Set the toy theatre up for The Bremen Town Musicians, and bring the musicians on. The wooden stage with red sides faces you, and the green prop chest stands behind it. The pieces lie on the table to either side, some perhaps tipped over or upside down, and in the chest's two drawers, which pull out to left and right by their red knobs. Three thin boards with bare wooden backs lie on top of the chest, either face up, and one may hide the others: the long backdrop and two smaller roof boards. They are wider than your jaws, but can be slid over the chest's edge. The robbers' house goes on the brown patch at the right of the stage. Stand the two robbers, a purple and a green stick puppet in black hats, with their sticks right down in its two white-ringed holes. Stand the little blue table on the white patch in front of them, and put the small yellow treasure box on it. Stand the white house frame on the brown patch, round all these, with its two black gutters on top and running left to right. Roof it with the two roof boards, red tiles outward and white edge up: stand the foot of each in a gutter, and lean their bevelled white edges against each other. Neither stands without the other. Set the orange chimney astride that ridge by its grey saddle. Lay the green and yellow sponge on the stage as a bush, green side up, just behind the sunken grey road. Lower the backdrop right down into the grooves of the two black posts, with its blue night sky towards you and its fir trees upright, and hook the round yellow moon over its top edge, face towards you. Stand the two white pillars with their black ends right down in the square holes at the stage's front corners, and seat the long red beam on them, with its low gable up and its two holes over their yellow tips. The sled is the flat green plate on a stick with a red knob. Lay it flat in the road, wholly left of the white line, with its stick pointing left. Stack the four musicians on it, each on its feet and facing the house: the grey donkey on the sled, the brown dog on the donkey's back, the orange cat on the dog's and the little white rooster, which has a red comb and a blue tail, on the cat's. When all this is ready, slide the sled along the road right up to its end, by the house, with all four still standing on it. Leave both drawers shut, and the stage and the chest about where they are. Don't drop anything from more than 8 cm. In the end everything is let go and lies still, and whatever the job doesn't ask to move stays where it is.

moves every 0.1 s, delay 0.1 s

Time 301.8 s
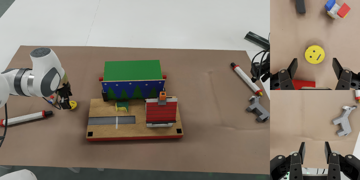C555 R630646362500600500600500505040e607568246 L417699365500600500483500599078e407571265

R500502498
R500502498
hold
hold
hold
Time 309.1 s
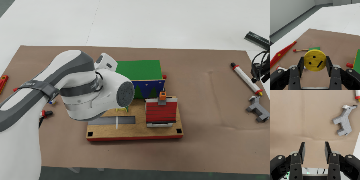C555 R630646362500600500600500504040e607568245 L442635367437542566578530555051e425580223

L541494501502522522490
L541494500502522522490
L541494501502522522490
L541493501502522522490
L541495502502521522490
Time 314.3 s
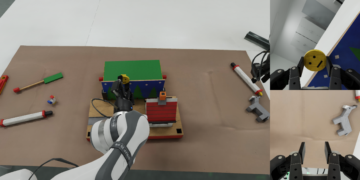C555 R630646362500600500600500504040e607568245 L489652367496501600549587502051e442592217

L498507505
L498505507
L499505508
L501506507
L503506505
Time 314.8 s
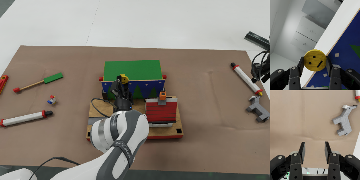C555 R630646362500600500600500504040e607568245 L487653369495501600549587502051e443592218

L504507504
L504507503
L504507503
L504507503
L504505503
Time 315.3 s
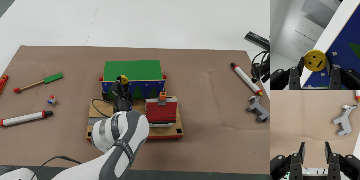C555 R630646362500600500600500504040e607568245 L487655369494502600549587501051e444592218

L504503503
L504500503
L504499503
L503499503
L502500502
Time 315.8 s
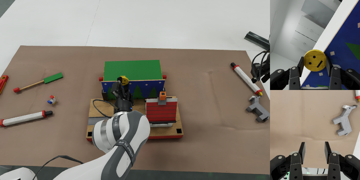C555 R630646362500600500600500504040e607568245 L488656369494501600549587502051e444593219

hold
hold
hold
hold
hold
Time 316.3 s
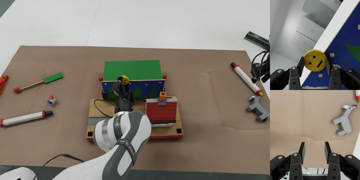C555 R630646362500600500600500504040e607568245 L488656370494501600550587502051e445592220

L500503499
L500504497
L500507498
L499509498
L498509499
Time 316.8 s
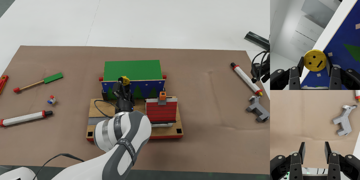C555 R630646362500600500600500504040e607568245 L489657369494502600550587501051e444592221

L498507499
L498504500
L498501500
L498501500
L498501500
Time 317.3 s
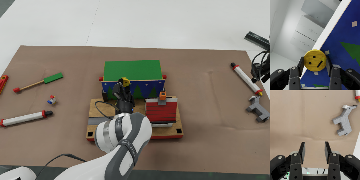C555 R630646362500600500600500504040e607568245 L489659369494502600550587501051e445592221

L498501500
L498501500
L498501499
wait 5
L499501499501499500518
L499501499501499500518
L499501499501499500518
L499500500501499500512
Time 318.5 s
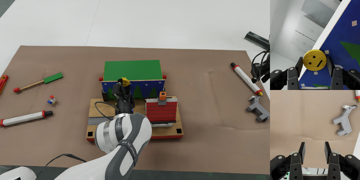C555 R630646362500600500600500504040e607568245 L488660369494502600550587502063e445592221

L500497501
L501495501
L501495501
L502495501
L502496500
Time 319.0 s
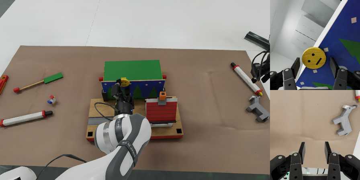C555 R630646362500600500600500504040e607568245 L488660369494501600550587502069e446592221

L503496500
L502498500
L503498494499501500500
L503499487
L503499476
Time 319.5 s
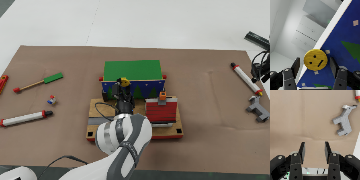C555 R630646362500600500600500504040e607568245 L488659369493500600550586503069e446593220

L503499466
L501499458
L498500455
L479485472492500503500
L461470491486499504500
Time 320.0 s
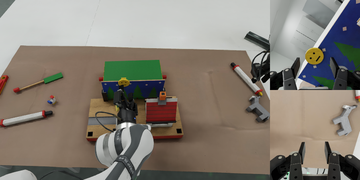C555 R630646362500600500600500504040e607568245 L491658358494500600552585503069e439592214

L445459508480498503500
L438462515474498503500
L436474517472499503500
L437483517471500504500
L442498515474501504500
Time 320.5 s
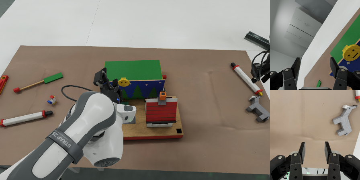C555 R630646362500600500600500504040e607568245 L474634363491518598552585489069e419585210

L447509513476502505500
L452519512478502505500
L466529507481502505500
L467535509481502505500
L465540511480503506500
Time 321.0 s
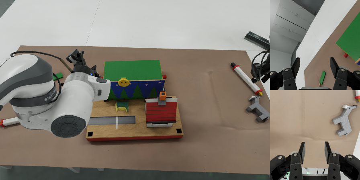C555 R630646362500600500600500504040e607568245 L455622369489535593552582475069e405581211

L459542515479503506500
L467544514481503506500
L467546515480503505500
L467549517479503505500
L462548519477503506500
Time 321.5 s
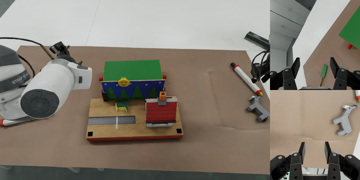C555 R630646362500600500600500504040e607568245 L441621373489546588552578466069e397579214

L470547517480503506500
L469546518479502507500
L469546519479502507500
L464545522477502507500
L472544520480503507500
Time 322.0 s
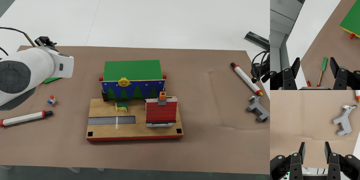C555 R630646362500600500600500504040e607568245 L427622377489558581552573456069e391577218

L471544521479503507500
L470545521479503507500
L465545523477503507500
L473544520480503507500
L471545521479503507500
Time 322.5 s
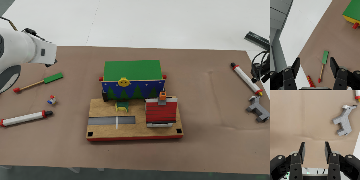C555 R630646362500600500600500504040e607568245 L413622383488568573552566447069e386575224

L470546522478503507500
L465546523477504508500
L473545521480504507500
L472549522479504507500
L471553522477503507500
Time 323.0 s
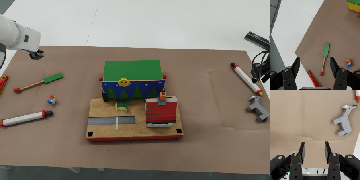C555 R630646362500600500600500504040e607568245 L399623388487577563552559439069e384573231

L466556523475503508500
L474553521478503507500
L477559521478504507500
L479567519477504507500
L476574517475504507500
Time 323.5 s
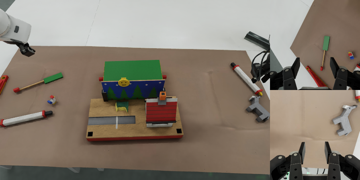C555 R630646362500600500600500504040e607568245 L387628393486585551552550431069e385571241

L481568515478504507500
L482571514478503507500
L484574512478503507500
L483579510477504507500
L487570508480504507500
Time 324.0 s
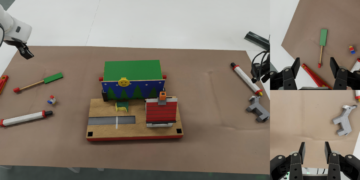C555 R630646362500600500600500504040e607568245 L380640397485591538552540424069e389570253

L491560506483504507500
L490562505482504506500
L487569503480504506500
L482578504477504506500
L484571503480504506500
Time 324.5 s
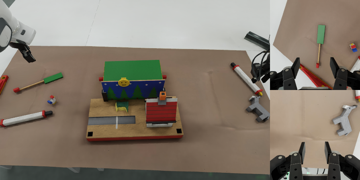C555 R630646362500600500600500504040e607568245 L376650400485595528551532420069e392570263

L487562503482504506500
L485564502482503506500
L481570500479503506500
L476579500477503506500
L479571500480504506500
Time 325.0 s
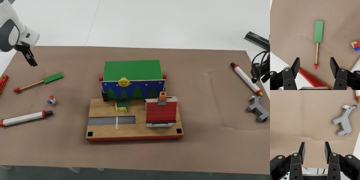C555 R630646362500600500600500504040e607568245 L373661402484597518552524418069e396572274

L483563500483504506500
L483565499482504506500
L481570497479503505500
L477577496477503504500
L480570496480504505500
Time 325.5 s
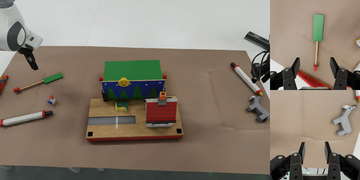C555 R630646362500600500600500504040e607568245 L368671405482598508552516416069e399576285

L483565497482504505500
L487563494484504504500
L488562490484504503500
L488562488485504503500
L487561487485504503500
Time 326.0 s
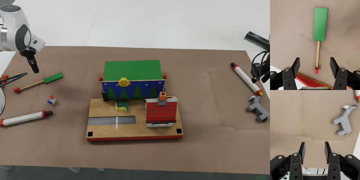C555 R630646362500600500600500504040e607568245 L364681407480598500552511415069e401581294

L489559487486504503500
L490556487486504502500
L491554487487504502500
L491553487487504502500
L491552486487504502500
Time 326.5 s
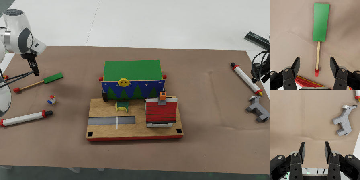C555 R630646362500600500600500504040e607568245 L362686407480598497552508415069e402583298

L491552486487504503500
L492550486488504503500
L493548486488504502500
L494546486488504502500
L494544486489504502500
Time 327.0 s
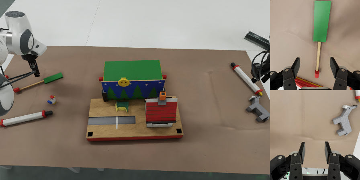C555 R630646362500600500600500504040e607568245 L361689407480598496552507415069e402585300

L494544485488505502500
L494544485488505502500
L494542486489504502500
L495535489491502502500
L496525493494501502500
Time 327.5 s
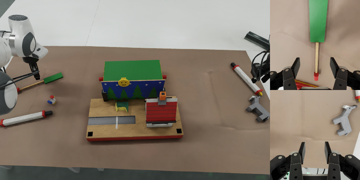C555 R630646362500600500600500504040e607568245 L361695405479597491549502413069e402587303

L498515495496500502500
L499505497
L500498498
L500495498
L500495498
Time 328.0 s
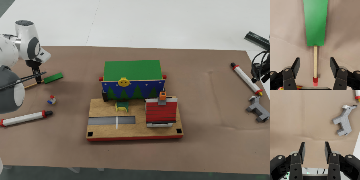C555 R630646362500600500600500504040e607568245 L360701404478596486549499413069e403590306

L500496497
L500497497
L500497496
L500497496
L500498496
L500499496
L500500496
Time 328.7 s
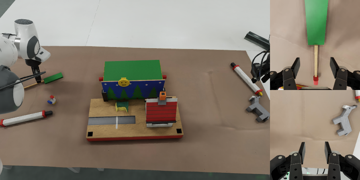C555 R630646362500600500600500504040e607568245 L360700405477597487549499413069e403590306

L500501497
L501501498
hold
hold
L501501502
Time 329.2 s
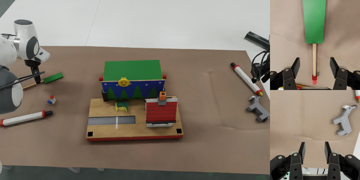C555 R630646362500600500600500504040e607568245 L360700403477596486549499413069e403589306

L501501502
L501501502
L501501502
L500501502
hold
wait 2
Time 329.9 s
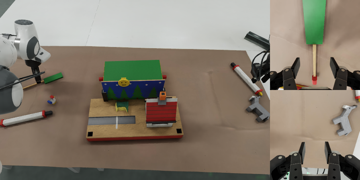C555 R630646362500600500600500504040e607568245 L360700404477596486549499413069e403589305

hold
L498506500500501500468
L497511500500501500468
L496514499500501500470
L496512500500501500485
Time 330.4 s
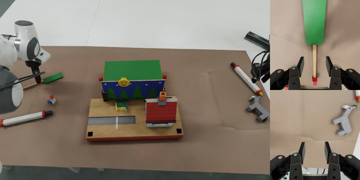C555 R630646362500600500600500504040e607568245 L360701403477597487549500413044e403589305

L496512501
L495512502
L495513502
L494514502
L494515502
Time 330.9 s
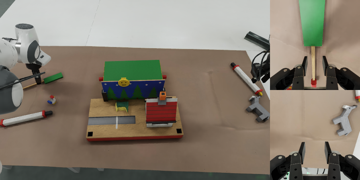C555 R630646362500600500600500504040e607568245 L359704402477597488549500413037e403589306

L494514503
L494511504
L495508505
L495507505
L495506505
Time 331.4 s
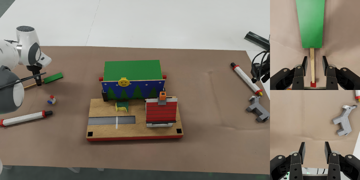C555 R630646362500600500600500504040e607568245 L359706402477596487548500413037e403590306

L495506505
L495505505
L497504505
L499502505
L501500505
L501499503
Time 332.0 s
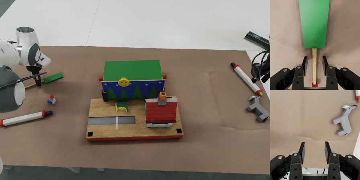C555 R630646362500600500600500504040e607568245 L358708403476596487549500413037e402591307

L502499501
L502499499
L502499498
L502500497
L502500497
L502500497
L501499498
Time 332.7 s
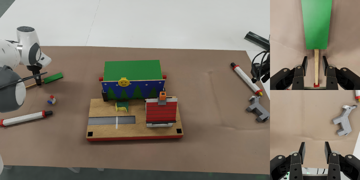C555 R630646362500600500600500504040e607568245 L358708404477596488548500412037e402591308

L501499498
hold
hold
L500499499500500499464
L500499499500500499464
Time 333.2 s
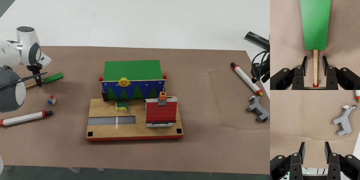C555 R630646362500600500600500504040e607568245 L358708403477596487548500412036e402591308

L500499500500500500465
L500499500500500500481
L501499500500500500493
L501499500500500500493
L501499500500500500493
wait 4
L502482498
L505465496501501500493
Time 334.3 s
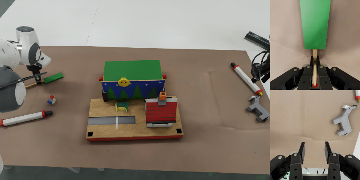C555 R630646362500600500600500504040e607568245 L358708403478597487548499412008e402591307

L518450486502504501493
L531440475503507502493
L543437463504509503493
L551440454504509502493
L550453452504508502493
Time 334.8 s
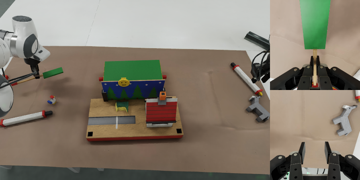C555 R630646362500600500600500504040e607568245 L365690400476597491542502409008e402583297

L545466454504507501493
L539476457504506502493
L527487466503504502493
L528493468503504502493
L530496468504504502493
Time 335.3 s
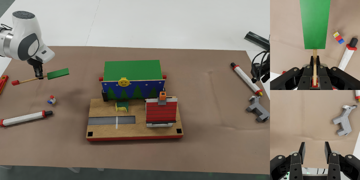C555 R630646362500600500600500504040e607568245 L381677387476597496534505406008e399573276

L535496466504505503493
L530497471504504503493
L532498470505504502493
L532499469505504502493
L535501466505505502493
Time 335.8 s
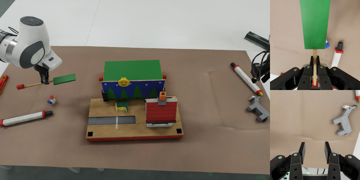C555 R630646362500600500600500504040e607568245 L392675378474597499529507404008e397570266

L530501472505504502493
L531501471505504501493
L532501471506505501493
L535502469506505501493
L530502473506504501493
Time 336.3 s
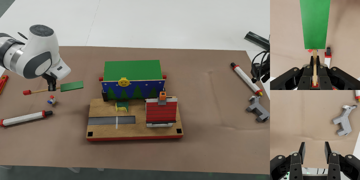C555 R630646362500600500600500504040e607568245 L404675368473596502523509403008e394569257

L531503473506505501493
L532505472506505501493
L535507470507506501493
L529506476506505501493
L530509475507505501493
